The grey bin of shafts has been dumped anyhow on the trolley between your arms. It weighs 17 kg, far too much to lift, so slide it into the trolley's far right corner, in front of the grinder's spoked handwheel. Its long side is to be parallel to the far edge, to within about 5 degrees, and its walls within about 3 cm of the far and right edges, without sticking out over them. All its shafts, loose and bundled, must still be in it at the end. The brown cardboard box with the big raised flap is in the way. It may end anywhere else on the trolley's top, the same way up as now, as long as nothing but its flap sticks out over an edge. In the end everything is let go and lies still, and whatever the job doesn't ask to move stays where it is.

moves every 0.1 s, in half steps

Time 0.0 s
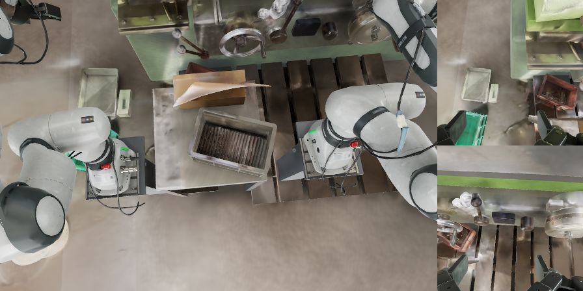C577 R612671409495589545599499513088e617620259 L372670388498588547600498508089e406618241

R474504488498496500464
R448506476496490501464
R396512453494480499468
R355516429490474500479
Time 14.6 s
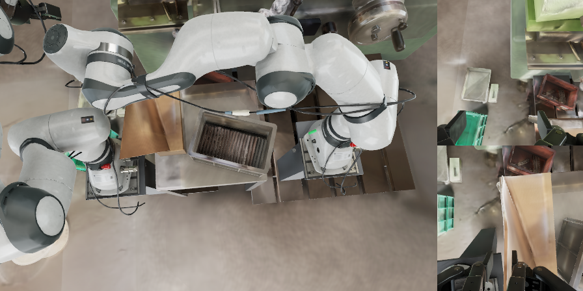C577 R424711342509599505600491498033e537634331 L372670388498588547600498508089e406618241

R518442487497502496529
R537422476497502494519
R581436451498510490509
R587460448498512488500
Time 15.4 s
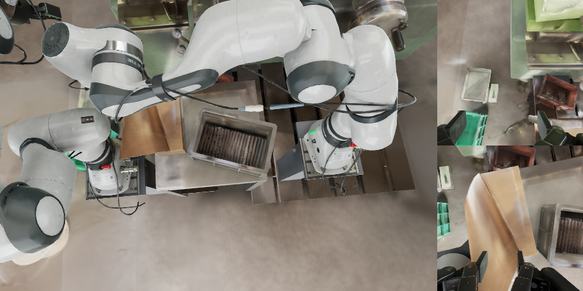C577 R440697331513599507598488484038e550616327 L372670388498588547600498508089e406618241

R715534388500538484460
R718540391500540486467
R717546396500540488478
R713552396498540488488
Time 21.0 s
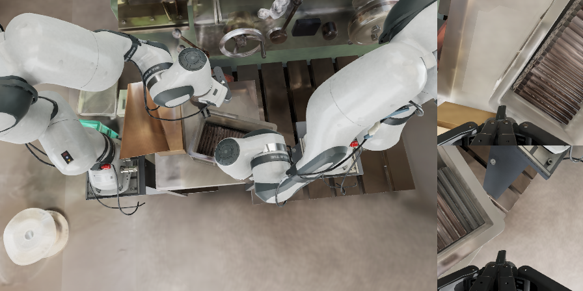C577 R536742276534594492563471428000e592593312 L487739339501600500532500405000e407592304

L532532448499516504500e541508518
L520512485500506502500
L514500502
L511496506
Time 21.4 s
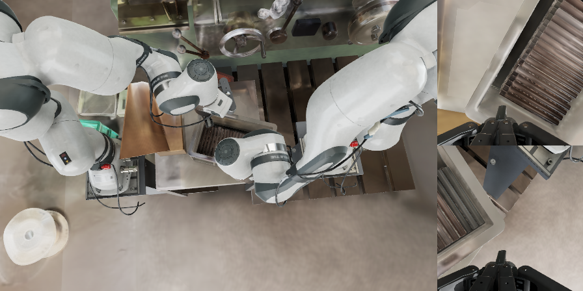C577 R536742276534594492563471428000e592593312 L489742334500600498528499404000e412593306

L509496505
L507496503
L506498501
L504498499
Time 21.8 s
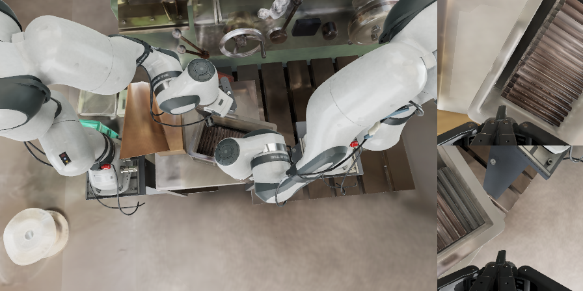C577 R536742276534594492563471428000e592593312 L490742335500600500528500404000e412593306

hold
hold
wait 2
R502518498 L497520496
R502534498 L498540500
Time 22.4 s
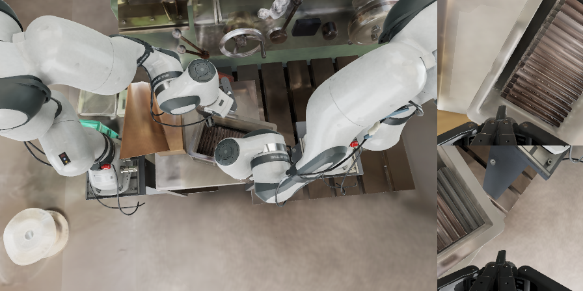C577 R536742276534594492563471428000e592593312 L490742335500600500528500404000e412593306

R500550498 L500556502
R495560497 L501566506
R494554499 L501556508
R492544501 L501542506
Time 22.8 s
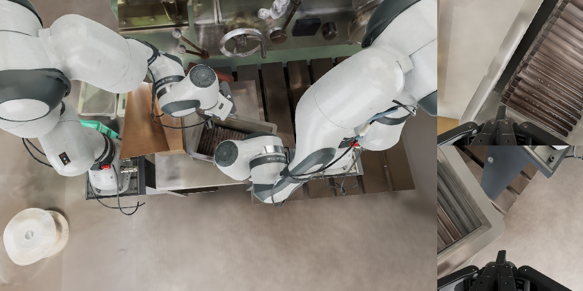C577 R538748275536593491562469428000e585595312 L490749335499600500528500404000e418595311

R495530521 L494522527
R500520536505498505500 L487508547
R508516537505498503500 L480502554502498498500
R518514536507498503500 L475500550
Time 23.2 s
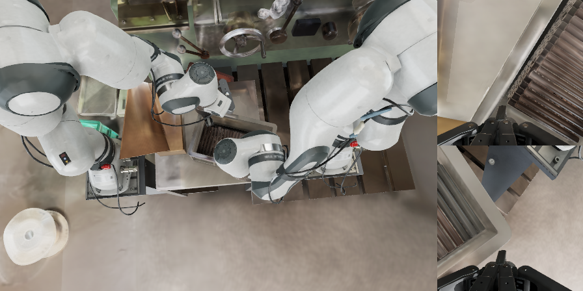C577 R538751278537592491561468428000e582595313 L488753339499600500530500405000e421596313

R522514525507498503500 L478500540
R521512517507496503500 L478500544504500497500
R521510517507496503500 L479498546
R523512519507496503500 L475500548
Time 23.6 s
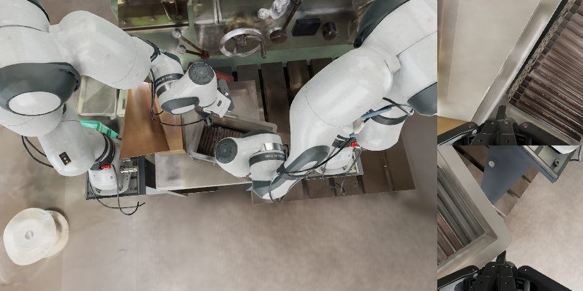C577 R539751279537592491561468428000e582595313 L488753339499600500529500404000e421596313

R524512523507498503500 L473500551
R526512524509498503500 L472500555
R527514528508498501500 L469500559
R531514532508498501500 L467500564
R534516537508498501500 L464500570504496497500
R537516545510498498500 L464500578504496497500
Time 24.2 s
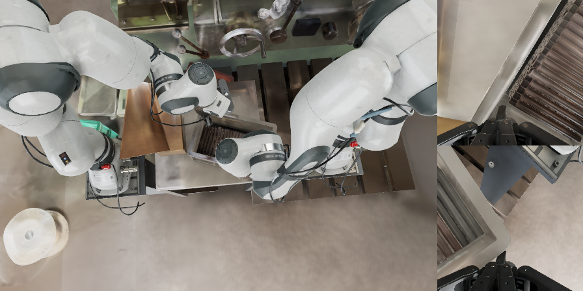C577 R540751279538592491561468428000e582595313 L488753339499600500529500404000e421596313

R540518550510498498500 L461502587504496497500
R543520558510498498500 L460502593504494497500
R547520566512498498500 L455502600504494499500
R550522575512498496500 L452504607504494499500
R549522581514498496500 L444506606504494501500
R550522587514498496500 L437508605502494502500
R551522593514498496500 L429510602503492504500
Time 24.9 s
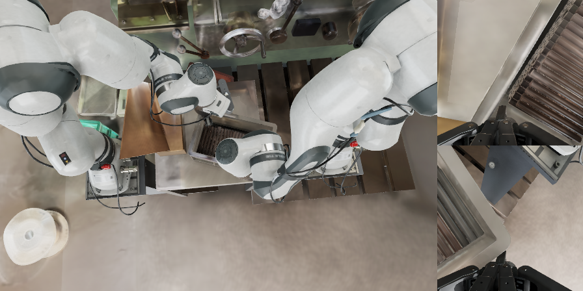C577 R540751279538592492562468428000e582595313 L488753339499600500529500404000e421596313

R551520597514498496500 L422512599501492506500
R551520605514498498500 L414516596501490508500
R550518612514496498500 L409518593499490508500
R550518624514496498500e526490514 L404518598498490510500e485500531
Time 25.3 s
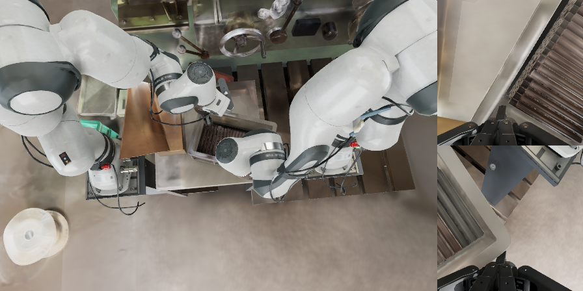C577 R540752280538592493562469428000e582595313 L487753340500600500530500405000e421596314

R549518632516494498500 L400520596498488512500
R549516634514494498500e531490515 L394522589496488513500e484500529
R550516638514494498500 L394520589496488513500
R549514636514494498500 L391522582496488513500e484500529
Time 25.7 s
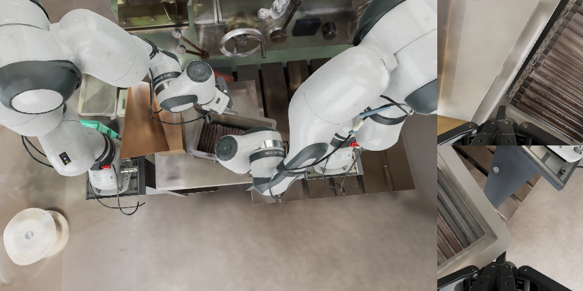C577 R540752283538592493563469428000e582596313 L487753342500600501531501405000e421597314

R549512632514494498500e535488517 L393522579496490513500
R549512636514494500500 L388522576496488515500
R549510632514494500500e539486516 L387524570494488515500e484500525
R552508638514492500500 L385524566494486515500
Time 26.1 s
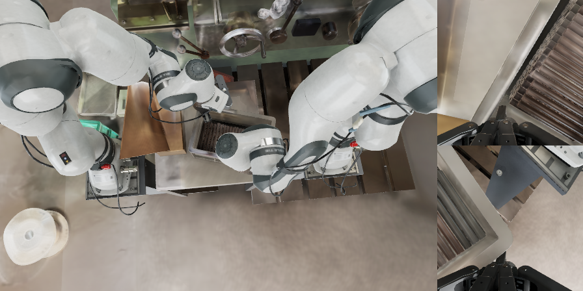C577 R541753285538592494563469429000e582595314 L486753343500600501533501405000e421597314

R549508636514492500500e541486516 L382524561494486515500
R551508636514492500500 L382524563494486515500e481498523
R551508632516494500500 L381524557493484517500
R550508640516492500500e543486516 L379524555493484517500
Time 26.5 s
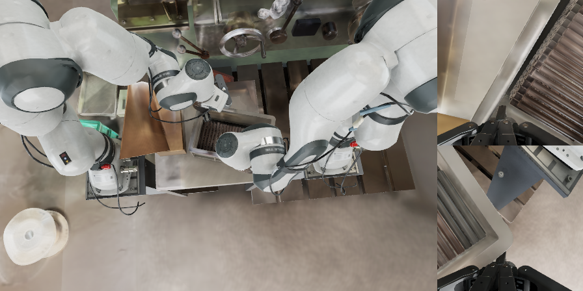C577 R541752286539592495564469430000e582595314 L486754344500600501534501406000e421597315

R550508640516492500500 L379524555493484517500
R553508646516492500500e543486518 L381524553493486517500
R552508640514494500500 L381524553493486517500
R554508641516492502500e547486515 L381524553493486517500e479498519
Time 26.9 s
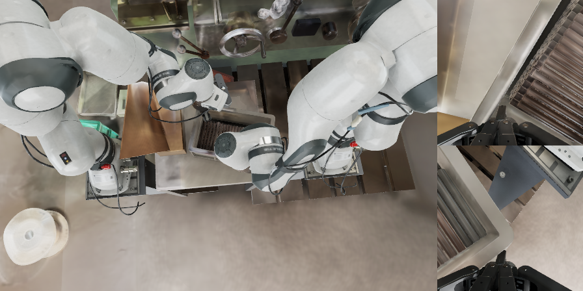C577 R540753287539592496565469431000e582596314 L486754344499600501534501406000e421597315

R556508637516494502500 L382524551493486517500
R500500500500500500500 L500500500500500500500
R500500500 L500500500
R499500492 L501500496
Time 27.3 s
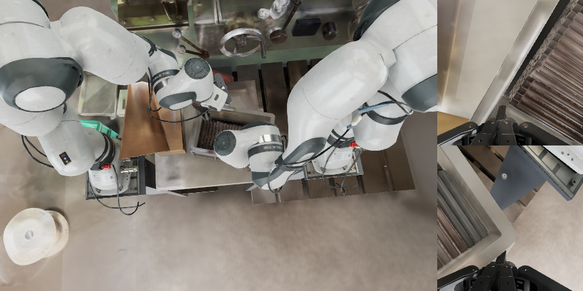C577 R540752288539592496565469431000e582595314 L485754344499600501535501406000e421597315

R501500494
R501500494
R501500494
R508492497512498498500 L496490499
R512486500526496496500 L493480505498500498500
R518486509528494496500 L481482509498498500500
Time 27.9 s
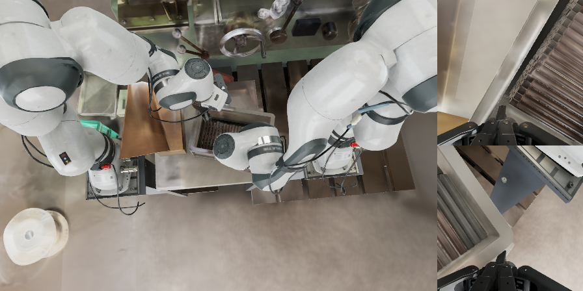C577 R541752289540591499565470430000e582595314 L485754344499600501535501406000e421597315

R522490513524496496500 L469486511
R524496514516498498500 L463488510498498502500
R521498517512498498500 L459488510
R521498519510498498500 L455490509
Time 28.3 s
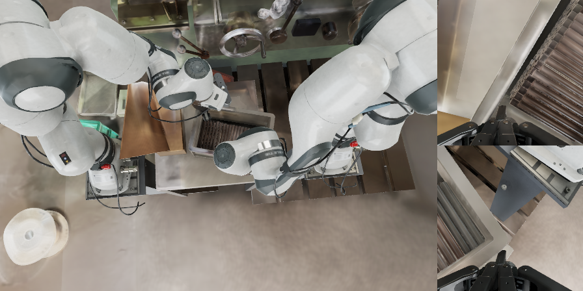C577 R543751288542590505565473429000e582595313 L485754345499600501535501406000e421597315

R522498523510498498500 L451490510499496504500
R522498527510498498500 L447490510
R525498529510498498500 L443492513499496504500
R528498534512498498500 L439492513499496504500
R530500538512498496500 L436492516499494504500
R533500545514498496500 L430494521499494506500
R537500553514498496500 L425494524499494506500
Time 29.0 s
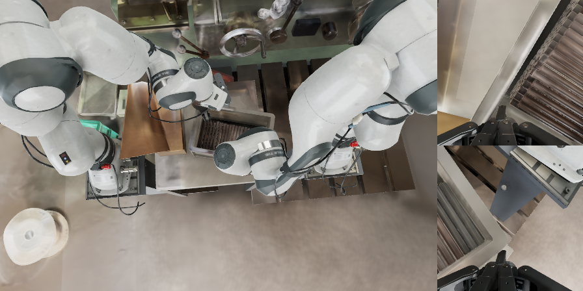C577 R543751288543590506566473429000e582595313 L485754345500600501535501406000e421597315

R540500561515498494500 L421496528497494507500
R543500568515498494500 L416496533497494509500
R544500578515496494500 L413498538497492509500
R546502586517496493500 L408498545497492509500
R547500592517496493500 L406498547497490509500
R547500596517496493500 L404498547498490510500
R546500600517494493500 L400500550498488510500
R546500604517494493500 L398500550496488511500
R545500608517494493500 L395502551496486511500
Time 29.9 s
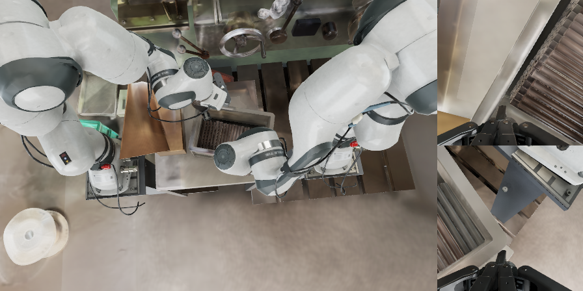C577 R543751289543590507566474430000e582595313 L485754345500600501536501407000e421597315

R545500610517494493500 L393502551496486513500
R544500613517494493500 L391502553496484513500
R542500613516494496500e530490512 L391504555496484513500
R543498619517492495500 L390504562494484513500
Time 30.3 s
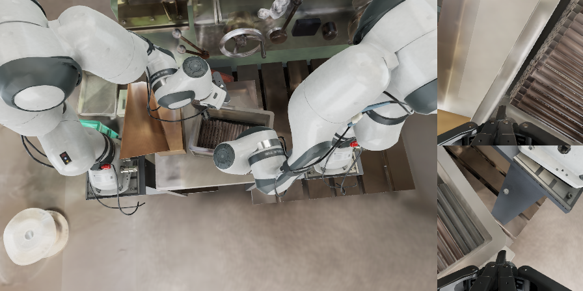C577 R543751290543590508567474430000e582595314 L485754346500600501537501407000e420597315

R542498625517492495500e532488513 L389504568494484513500
R539500634517490495500 L387504570494482513500
R539498632516490498500 L385504568494482513500e467492511
R535498634516490498500 L385504566494480513500
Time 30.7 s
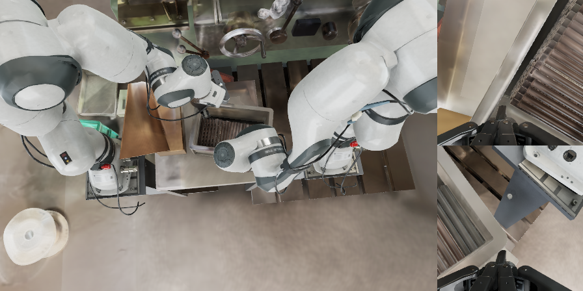C577 R544751294544589510568475431000e582595314 L484754347500600501538501408000e420597315

R534496628514490498500 L384504562494480513500e465492509
R533496637514490498500e537488517 L384504562494480513500
R532496639514488500500 L382506563494480513500
R530494631514490500500 L384506558494482513500
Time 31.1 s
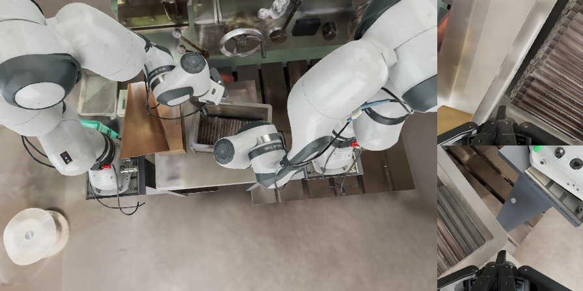C577 R544751298544589512569475432000e582595314 L483754349500600501541501409000e420596316

R529494619514490500500 L385506554494482513500e467492509
R529492621514490500500e539488514 L385506554494482513500
R527492623514488500500 L383506557494480513500
R527492621512490500500 L383506555494482513500e465492507
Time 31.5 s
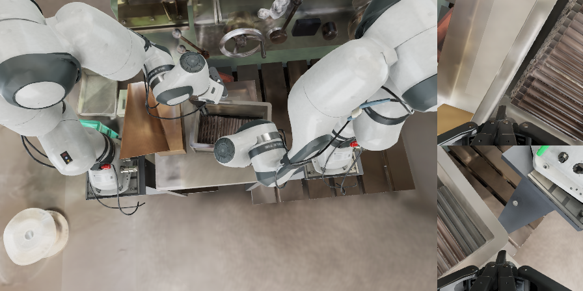C577 R544751299544589513570475433000e583595315 L482754349499600501543501410000e420596316

R525492622512490500500e539488516 L381506557494480513500
R524490626514488502500 L380506559494480513500
R523490622512490502500 L381506557494482513500
R520490616512490502500 L380506559494480511500e465490507
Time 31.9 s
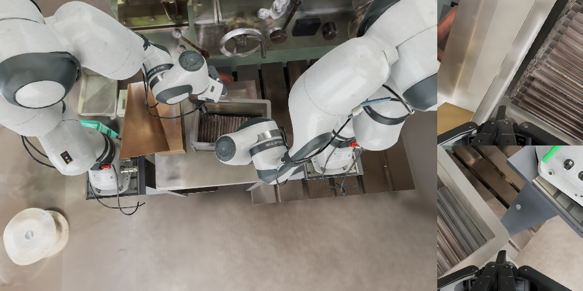C577 R545751302544589515572475435000e583595315 L482754350500600501545501411000e419596316

R518490617512492502500 L379506557494480511500
R518490615512492502500e535488515 L379506557494480511500e465490507
R516490619512490502500 L380504559494480511500
R518490615512490502500 L382504559494480511500
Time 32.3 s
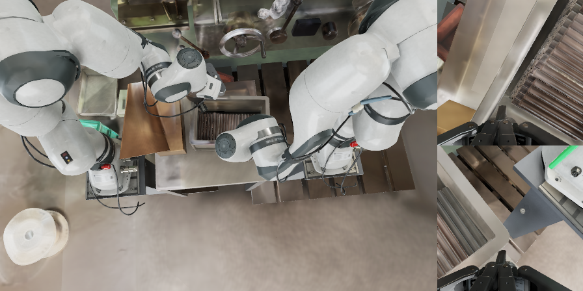C577 R544751307543589517573477436000e584595316 L480753353500600501548501413000e419596316

R518490606510492502500 L385506554494482511500
R519490596510492502500 L390506549494484511500
R518490590510492502500 L394506547493484509500
R518490588510492502500 L394506549493484509500e469492509
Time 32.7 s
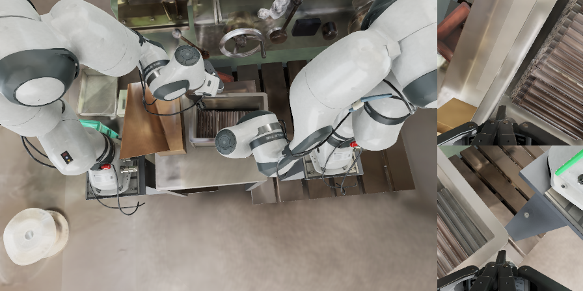C577 R544751310543588518574477437000e584595316 L479753354499600502550502414000e418596316

R516490593510492502500 L395504551493484509500
R515490595510492502500 L395504553495482509500
R513490595510492502500 L395504555495482509500
R513490595510492502500 L396504559495482509500e469494511
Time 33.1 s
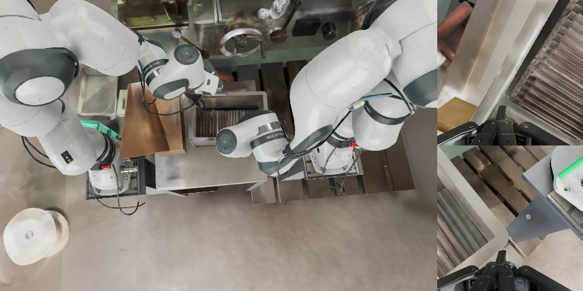C577 R544751311542588520575478438000e584594316 L478753355499600501552501414000e418596316

R511488599510492502500 L396502563495482507500
R510488602510492502500 L397502565495482507500
R509488600510494502500 L399502566497484507500e469494511
R509488598510494502500 L401502566497484507500
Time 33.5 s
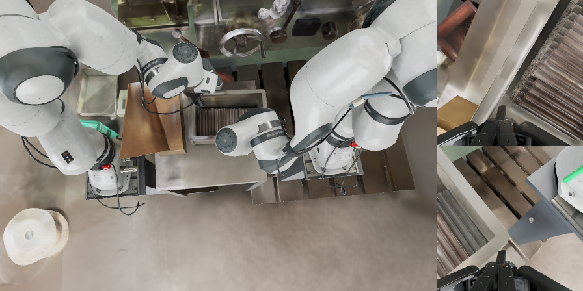C577 R544750314542588521576479439000e585594317 L477753357500600502554502416000e418596317

R510488594510494502500 L403502566497484507500
R511490585509494503500 L404502561497486507500e471494511
R511490583509494503500 L406502561497486507500
R513490581509494503500 L408502559497488507500
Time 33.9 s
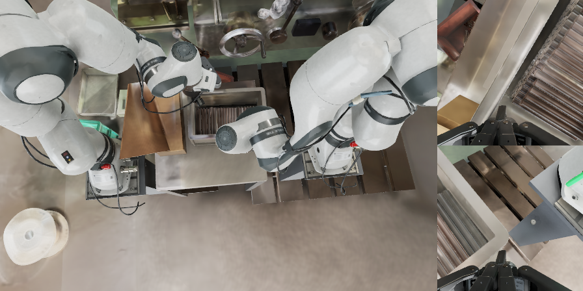C577 R543750316542588522576479439000e585594317 L476753358500600502555502416000e417596317

R512490577509496503500 L410502556497488507500
R500500500500500500500 L500500500500500500500
R500500500
R500500498
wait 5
R500500498501498504500 L498492498498498500500
R496498503502498510500 L494484499496498499500
R501498506501498508500 L484486500496496501500
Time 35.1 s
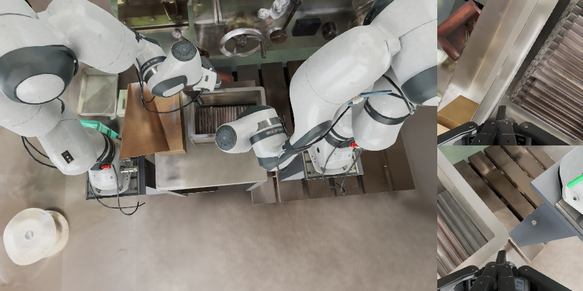C577 R543750316542588522576479439000e585594317 L476753358500600502555502416000e417596317

R505498509503498508500 L471490498494496503500
R510496511503498508500 L465490499494496503500
R512496510503498508500 L464492500496496503500
R514496510503498508500 L460492500496494503500
R516496510503498508500 L456492501496494503500
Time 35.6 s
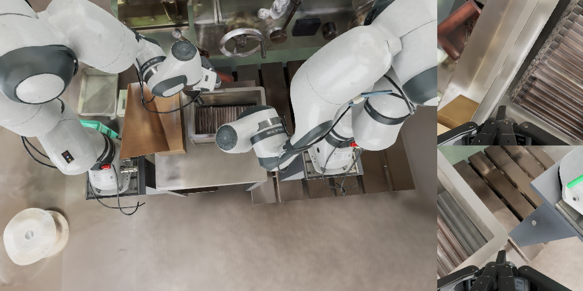C577 R544750316542588522577479439000e585594317 L476753358499600501555502417000e417596317

R516496510505498507500 L452494501494494503500
R518496509505498505500 L448494504495494505500
R519496507505498505500 L444494507495494505500
R518496509505500505500 L441496509495494505500
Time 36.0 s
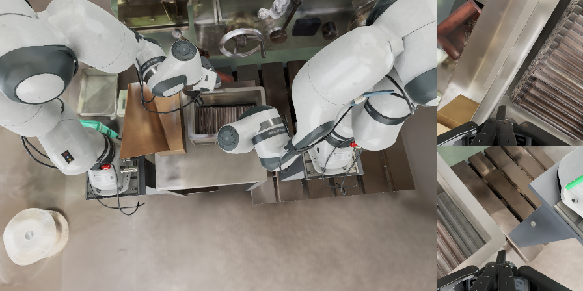C577 R545750316542588523577479439000e586594317 L476753358499600501555502417000e417596317

R518494509505500505500 L435496512495492505500
R516494514505500505500 L428498517495492507500
R518492513505500505500 L422498522495492507500
R517492518505500505500 L417500529495492507500
R518492522507500505500 L412500536495492507500
R516492526507500505500 L407500543495490507500
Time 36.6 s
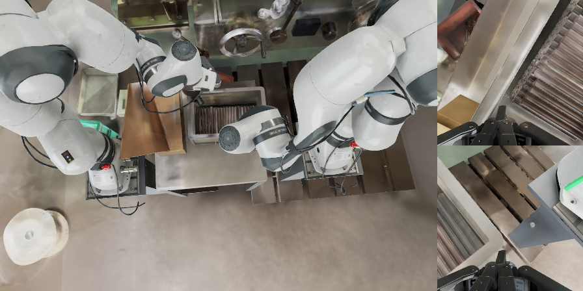C577 R546750316542588523577479439000e586594317 L476753358499600501555502417000e417596317

R513492532507500505500 L408500547495490507500
R512492537507500505500 L407500551495490507500
R508492541509500505500 L405500555495490507500
R507492547509500505500 L404500559495490507500
R504492554509500505500 L405500563495490507500
R502492562509498505500 L403500568497490507500
R497492571511498504500 L402498572497490507500
R492492582511498504500 L402498576497490507500
R488492591511500504500 L401498578497490505500
R485492597511500504500 L403498578497490505500
R483492600511500504500 L403498582497490505500
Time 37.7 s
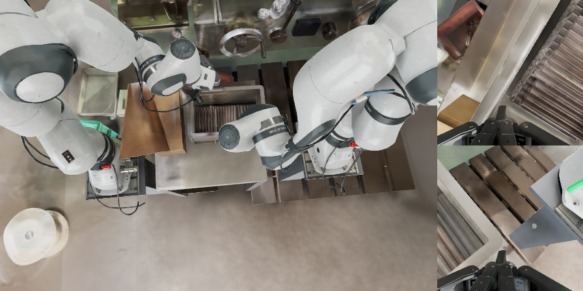C577 R545750318542588523577480439000e586594317 L475753359500600502556502417000e417596317

R480492608513500504500e505498521 L404498586497490505500
R475492615513498506500 L403498592497490505500
R477492613513500504500 L404498598497490505500
R478492609513498504500e501500522 L408498597497492505500
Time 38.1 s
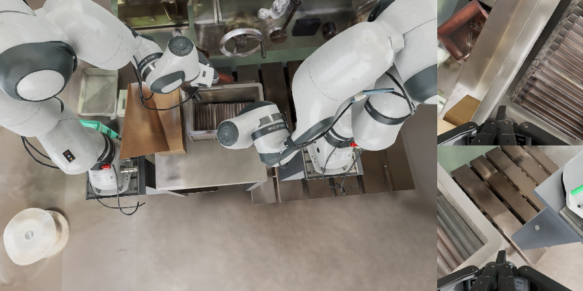C577 R544750320542588524576481438000e586594318 L474752362500600502557501418000e416596318

R478492609513498504500 L408498599499490504500
R477492613513496504500e499500522 L409498603499490504500e482502527
R477492613513498504500 L406498614499490504500
R480492606513498504500 L410498611499492504500
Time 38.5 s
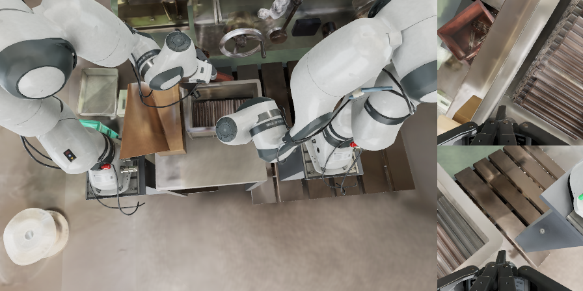C577 R543750325541588525576482438000e586594319 L472752365500600502558501418000e416596319

R484494596511498504500 L417500602499492504500
R487494585510498502500 L418500600499494504500e488504528
R485494587510498502500 L421500601499494504500
R485494589510498502500 L423500601499494504500
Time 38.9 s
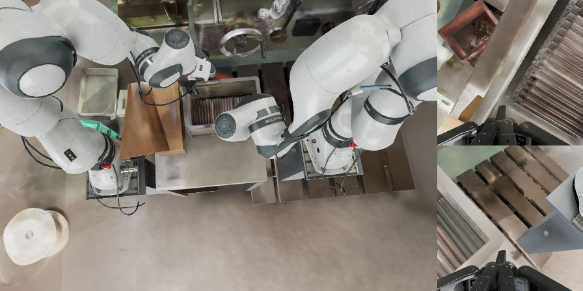C577 R542749328541588526576483437000e585594319 L471752367500600502558502418000e416596319

R485494589512498502500e497502519 L421500605498494502500e488504530
R484494594512498502500 L422500609500494502500
R484494594512500502500 L422500611500492502500e489506532
R483494598512500502500 L422498613500494502500
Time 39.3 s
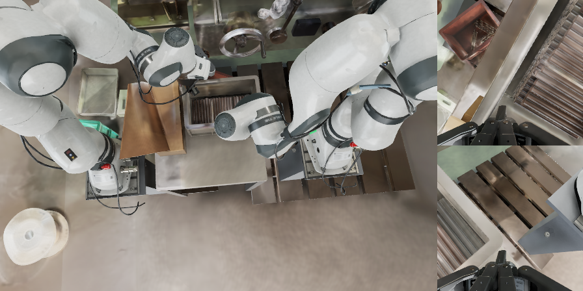C577 R542749329540587527576484438000e585594320 L471752368499600502558502418000e416596319

R483494600512500502500e493502521 L422500613500492502500
R482494604515500504500 L419498620500492502500e491506534
R481494602513500504500 L421498617500494502500e491506534
R481494602513498504500e495502521 L421498615500494502500
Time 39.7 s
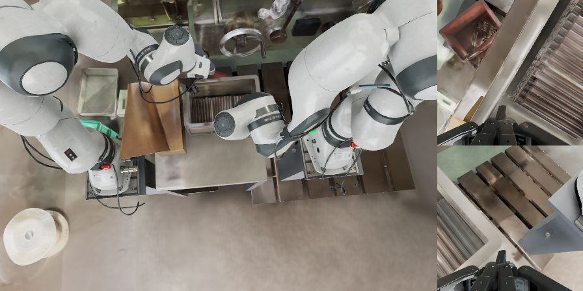C577 R541749329541587526576484437000e585594320 L471752369499600501558501418000e416596320

R480494604515498504500 L423498615502492502500
R480494606515496504500e495502521 L421498615502492502500e489506532
R480494606515498504500 L421498619502494502500e489506534
R477492613515496504500e493502523 L421498617502494502500
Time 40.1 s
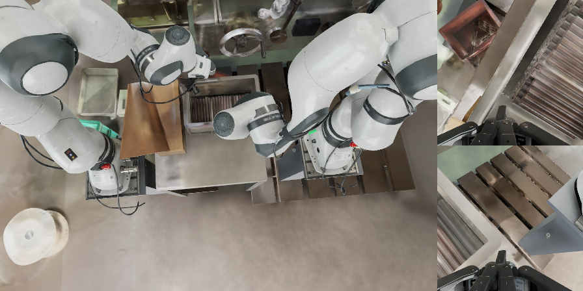C577 R541749330541587527575484436000e585594320 L471752369499600501558501419000e416596320

R480494606513498504500 L418498622502494500500e489506534
R480494604513496504500e495502521 L415498620502494502500
R480494604513496504500 L421498619504494499500e489506532
R475494615515494504500e493502523 L421496619504496499500e489506532
